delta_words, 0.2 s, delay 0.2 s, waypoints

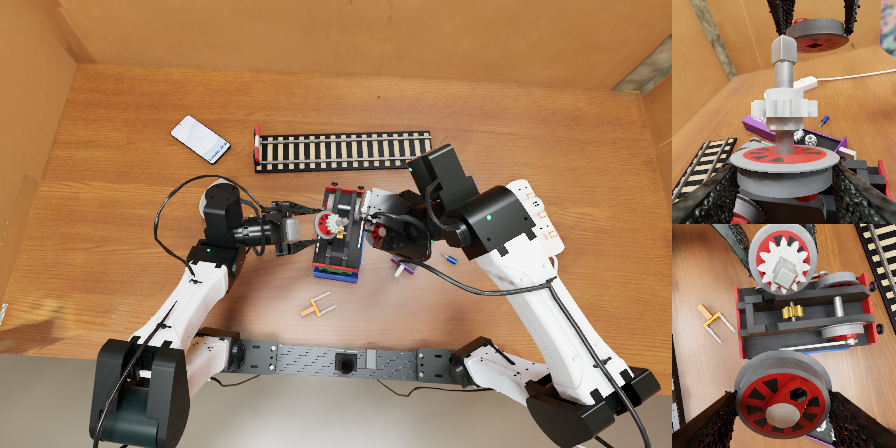R 89 643 194, -47 87 14, 25 -2 97, 47. L -27 697 223, 98 14 14, 10 26 -96, 47. Camera 901, 1 95 31, 100 -1 0

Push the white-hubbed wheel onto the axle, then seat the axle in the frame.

R left 44 up 31 away 10 tipaway 1 tipleft 8 close 18 L away 1 tipaway 0 close 17
